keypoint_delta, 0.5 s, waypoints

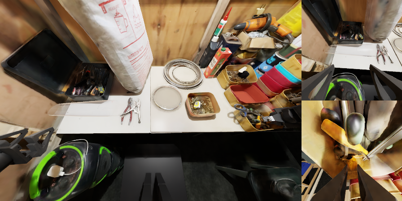R 718 516 163, 25 96 11, -5 -10 99, 23. L -396 326 62, -6 55 83, 100 0 7, 88. Base. Camera 576, 0 87 50, 100 0 0

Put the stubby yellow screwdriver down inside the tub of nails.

R493470491499499507499499495 L500500500504500501495500500 B500500500
